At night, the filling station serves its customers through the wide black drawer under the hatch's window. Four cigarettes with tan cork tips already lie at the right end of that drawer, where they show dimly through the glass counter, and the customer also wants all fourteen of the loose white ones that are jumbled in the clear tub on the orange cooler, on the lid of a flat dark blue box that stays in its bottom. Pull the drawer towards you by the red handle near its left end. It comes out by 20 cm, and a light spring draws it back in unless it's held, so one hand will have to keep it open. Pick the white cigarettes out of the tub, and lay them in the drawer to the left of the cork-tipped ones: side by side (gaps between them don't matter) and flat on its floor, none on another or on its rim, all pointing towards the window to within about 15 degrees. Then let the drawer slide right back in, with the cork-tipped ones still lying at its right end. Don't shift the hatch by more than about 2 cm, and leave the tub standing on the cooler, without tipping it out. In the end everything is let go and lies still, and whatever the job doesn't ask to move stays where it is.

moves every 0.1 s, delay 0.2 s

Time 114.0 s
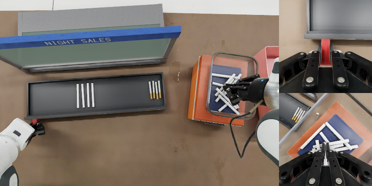C581 R576676276467591524579512560007e608583146 L405713247498594534600499508017e405583134

R504456498
R504436496
R494426495497504499493
R486425494495508498493
R474446495494509497493
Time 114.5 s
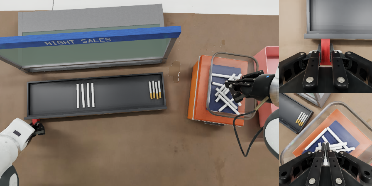C581 R573661278465590525579514560007e608583145 L405713247498594534600499508017e405583134

R467468497494509496493
R464486499494509495493
R478496501495507495493
R477504505495507495493
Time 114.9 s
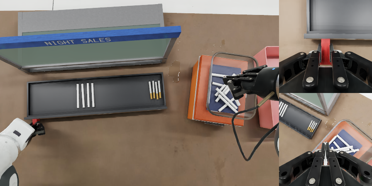C581 R561650276465591524583518554007e607583144 L405713247498594534600499508017e405583134

R476508508495508495493
R469511509495509495493
R476508509496507494493
R474509510497507494493
